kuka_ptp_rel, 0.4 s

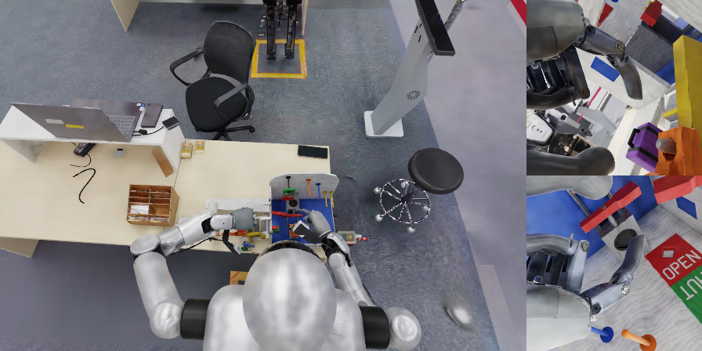R joints -3 -4 24 -107 36 15 11, 373 -60 231, 14 76 -63, 97 2 24, 40, tips 47 118 110, 43 169 117, 15 109 55, -1 115 59, -24 114 57. L joints -55 36 -81 -89 -74 0 -24, 387 140 134, 55 -3 -83, -1 100 -5, 46, tips 44 -115 99, 45 -159 130, 17 -105 64, 1 -110 63, -23 -110 63. Camera -19 39 1316, 47 3 -88, 4 -100 -1

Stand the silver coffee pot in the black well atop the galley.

R: PTP_REL {A1 4.04, A2 -4.53, A3 3.10, A4 1.63, A5 -9.36, A6 -8.87, A7 8.94}
R: GRIP(45.4)
L: GRIP(49.3)
